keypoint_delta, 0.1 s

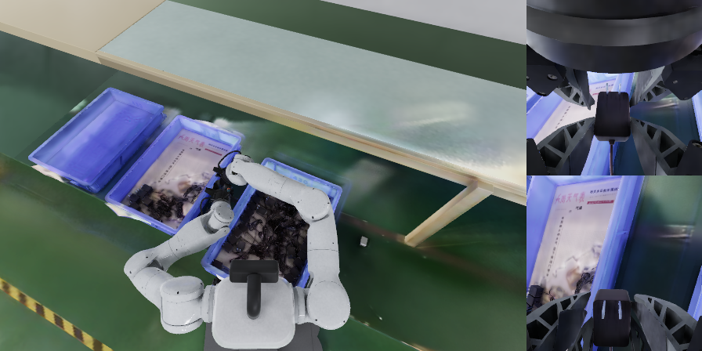R -172 1061 677, -37 84 40, 88 45 -14, 47. L -178 1067 653, -8 41 91, 89 45 -12, 32. Camera 1251, 1 84 55, 100 -1 0

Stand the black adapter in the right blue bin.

R500501501526514497475488504 L500500500488494502511506499
